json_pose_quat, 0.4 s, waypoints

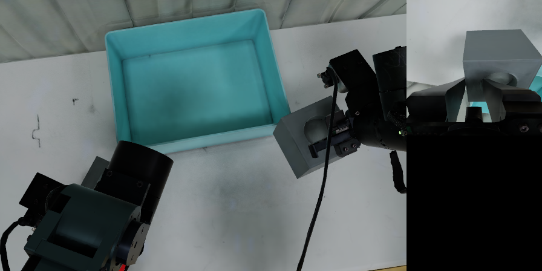R 421 -193 199, 33 9 -94, -28 96 -1, 24. L 319 179 202, 18 32 -93, -86 51 1, 20. Camera 264 38 760, 28 -3 -96, -11 -99 0
{"right": {"position": [0.421, -0.193, 0.199], "rotation": [0.175, -0.141, 0.974, 0.021], "gripper": 0.024}, "left": {"position": [0.319, 0.179, 0.202], "rotation": [0.160, -0.484, 0.855, 0.096], "gripper": 0.020}}

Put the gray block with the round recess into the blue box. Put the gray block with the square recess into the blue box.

{"right": {"position": [0.494, -0.120, 0.199], "rotation": [0.178, -0.053, 0.983, 0.005], "gripper": 0.000}, "left": {"position": [0.415, 0.147, 0.202], "rotation": [0.179, -0.270, 0.945, 0.053], "gripper": 0.000}}
